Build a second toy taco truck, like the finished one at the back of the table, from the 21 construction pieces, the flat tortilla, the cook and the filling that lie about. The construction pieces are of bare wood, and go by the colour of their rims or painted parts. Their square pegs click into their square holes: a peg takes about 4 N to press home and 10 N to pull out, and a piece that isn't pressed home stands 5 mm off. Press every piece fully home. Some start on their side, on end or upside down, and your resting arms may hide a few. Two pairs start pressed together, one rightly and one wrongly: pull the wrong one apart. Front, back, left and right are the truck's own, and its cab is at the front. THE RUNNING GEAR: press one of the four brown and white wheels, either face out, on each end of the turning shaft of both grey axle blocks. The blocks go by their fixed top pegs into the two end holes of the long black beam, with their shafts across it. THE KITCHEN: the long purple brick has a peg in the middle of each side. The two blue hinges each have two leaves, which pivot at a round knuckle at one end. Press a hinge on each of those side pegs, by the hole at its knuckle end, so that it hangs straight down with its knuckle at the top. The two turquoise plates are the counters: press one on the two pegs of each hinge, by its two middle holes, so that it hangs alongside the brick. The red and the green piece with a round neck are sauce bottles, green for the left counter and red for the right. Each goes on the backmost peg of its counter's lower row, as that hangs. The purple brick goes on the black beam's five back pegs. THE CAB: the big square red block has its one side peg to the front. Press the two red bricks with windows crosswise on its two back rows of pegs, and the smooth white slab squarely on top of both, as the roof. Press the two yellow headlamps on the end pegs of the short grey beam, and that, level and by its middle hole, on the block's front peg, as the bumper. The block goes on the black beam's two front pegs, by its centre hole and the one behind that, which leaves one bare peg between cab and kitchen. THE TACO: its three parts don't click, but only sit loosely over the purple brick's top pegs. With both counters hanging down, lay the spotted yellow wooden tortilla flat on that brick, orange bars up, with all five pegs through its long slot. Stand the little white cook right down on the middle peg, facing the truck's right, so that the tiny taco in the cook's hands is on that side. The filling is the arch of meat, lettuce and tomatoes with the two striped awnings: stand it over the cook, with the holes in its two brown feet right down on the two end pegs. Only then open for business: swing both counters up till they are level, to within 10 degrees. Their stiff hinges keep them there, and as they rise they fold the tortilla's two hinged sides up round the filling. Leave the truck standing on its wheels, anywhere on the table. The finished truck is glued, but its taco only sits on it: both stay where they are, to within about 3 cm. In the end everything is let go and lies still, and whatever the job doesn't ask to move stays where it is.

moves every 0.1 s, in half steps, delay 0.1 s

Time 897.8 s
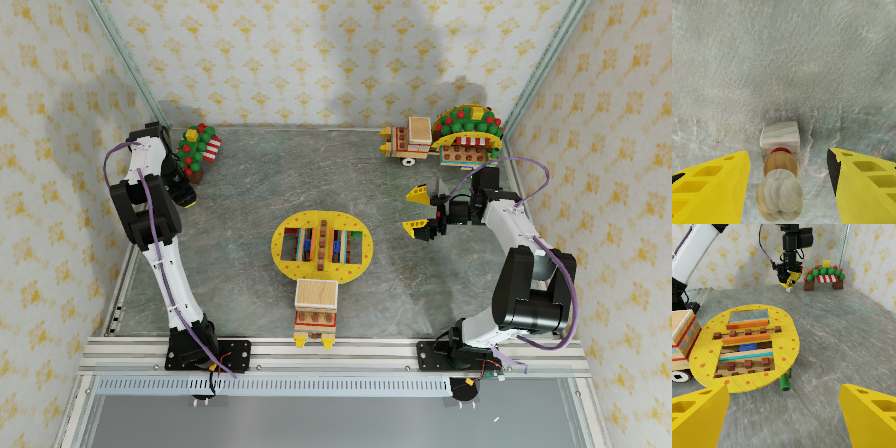C561 R544689365405526520521503598074 L391732405500600502440498580052

L504526490494502496500
L505524491495502498500
L506522493495502498500
L503516497
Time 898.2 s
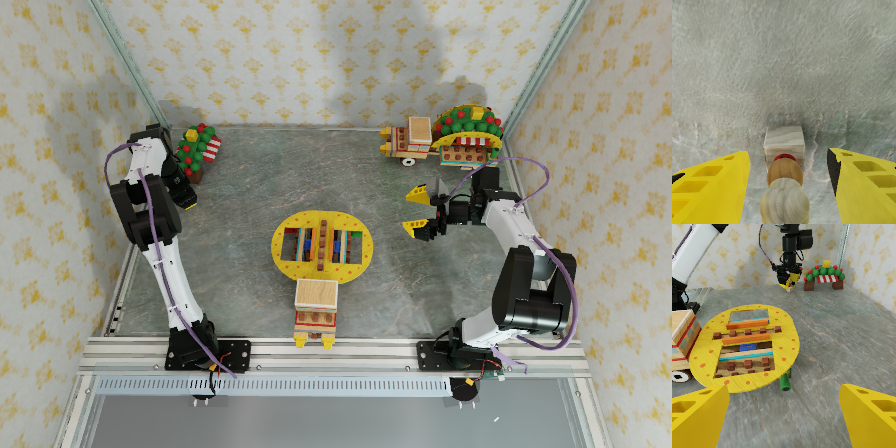C561 R544689365405526520521503598074 L391733404500600501440499580052

L502512499
L502510499
L502506499
hold
